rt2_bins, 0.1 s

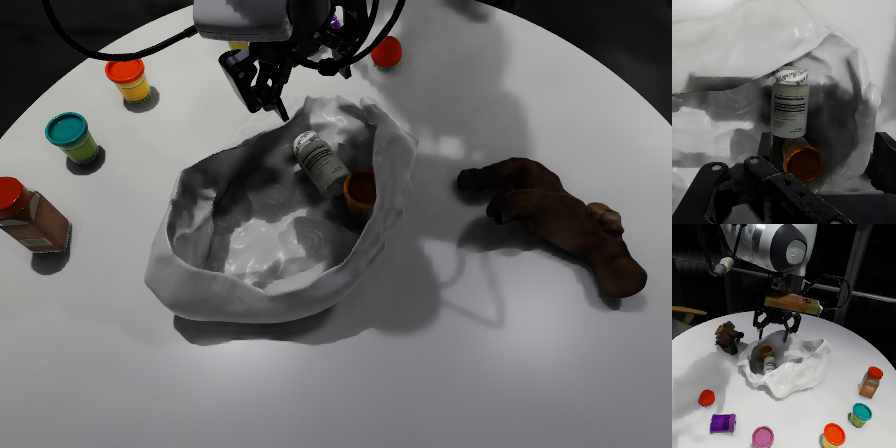R 644 23 158, -10 13 -99, -58 79 17, 73. Camera 1008 52 563, -46 0 -89, -1 100 0

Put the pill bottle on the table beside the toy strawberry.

0 128 128 126 128 128 132 33
